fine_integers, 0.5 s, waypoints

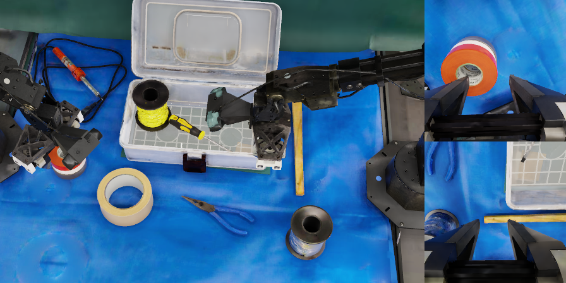R -10 -151 138, 1 -1 -100, 100 0 1, 32. L -24 278 79, 1 2 -100, -87 50 0, 44. Camera -643 -97 1200, 52 5 -85, 9 -100 0
-968,-15140,13755,22181,22088,34,3218,-2392,27845,7891,-15704,27030,159,4396

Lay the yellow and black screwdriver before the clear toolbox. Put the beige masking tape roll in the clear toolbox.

9715,-35,7988,26621,16549,51,3212,-12069,14905,10098,-17924,25589,57,4512
